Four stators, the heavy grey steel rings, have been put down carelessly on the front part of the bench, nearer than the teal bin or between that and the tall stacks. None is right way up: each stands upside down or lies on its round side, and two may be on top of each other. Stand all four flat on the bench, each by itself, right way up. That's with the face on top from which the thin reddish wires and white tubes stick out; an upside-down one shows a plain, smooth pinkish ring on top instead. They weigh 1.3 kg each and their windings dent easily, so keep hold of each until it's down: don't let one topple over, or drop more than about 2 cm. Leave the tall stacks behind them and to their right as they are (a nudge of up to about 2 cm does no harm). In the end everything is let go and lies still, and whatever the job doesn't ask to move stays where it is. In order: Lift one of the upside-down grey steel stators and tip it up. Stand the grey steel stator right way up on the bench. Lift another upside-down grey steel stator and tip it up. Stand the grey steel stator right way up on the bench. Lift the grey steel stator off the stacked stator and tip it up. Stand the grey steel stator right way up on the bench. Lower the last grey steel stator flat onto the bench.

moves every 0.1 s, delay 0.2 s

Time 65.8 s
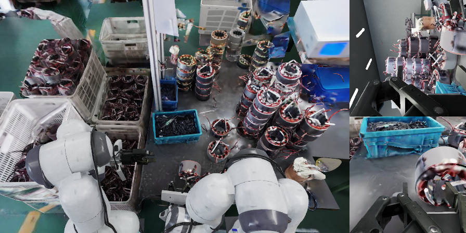C555 R510765340509536593600500491058e555633289 L481741360600500502500600500080e431632312

R502495499
R501495500
R501495500
R501495501
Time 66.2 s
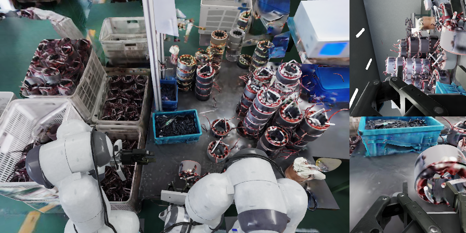C555 R510766340510537592599499490058e555633289 L481741360600500502500600500080e431632312

R501495501
R501496501
R502497500
R503499500
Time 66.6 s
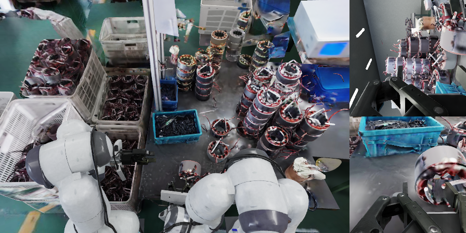C555 R510765340510537592599499490058e555633289 L481741360600500502500600500080e431632312

R503500500
R503500500
R502500500
hold
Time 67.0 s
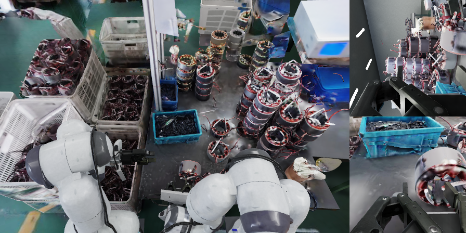C555 R510764340510537592599499490058e556632289 L481741360600500502500600500080e431632312

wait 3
R499505503500501501500
R499509507500502501500
R500517517500504501500
R499526525500505501500
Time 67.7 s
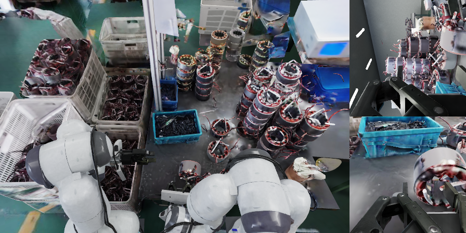C555 R511764340510537592599499490058e556632289 L481741360600500502500600500080e431632312

R498531534500504501500
R495536540500503501500
R495536540
R495534538
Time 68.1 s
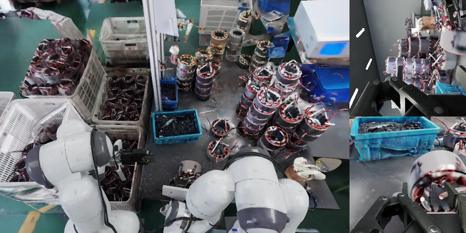C555 R513765345513537592599499486058e555633290 L481741360600500502500600500080e431632312

R500500500500500500500
R500500500
R499497493
R498497494
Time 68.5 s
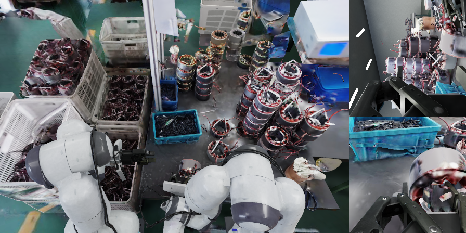C555 R514768349515537592599498485058e554634293 L481741360600500502500600500080e431632312

R500498497
R501498499
R502499499
R501499499
